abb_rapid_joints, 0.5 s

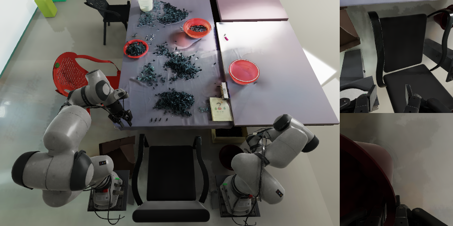R joints -50 75 4 -117 31 169 -47, 227 -591 176, -13 36 -92, -52 -82 -25, 16. L joints 15 -27 -22 -146 -30 94 13, 283 265 771, -38 -35 -86, 0 -93 37, 52. Camera -169 -19 1756, 48 3 -88, 4 -100 -1
T_ROB_R: MoveAbsJ [-49.9,74.7,4.0,-117.3,31.2,169.4,-47.1], vmax, fine, tool0;
T_ROB_R: g_MoveTo 16.2;
T_ROB_L: MoveAbsJ [14.7,-27.1,-22.4,-145.9,-30.1,94.4,13.1], vmax, fine, tool0;
T_ROB_L: g_MoveTo 51.8;

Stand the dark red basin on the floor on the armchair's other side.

T_ROB_R: MoveAbsJ [-49.4,80.5,3.8,-111.5,31.0,169.2,-46.8], vmax, fine, tool0;
T_ROB_R: g_MoveTo 0.0;
T_ROB_L: g_MoveTo 51.9;
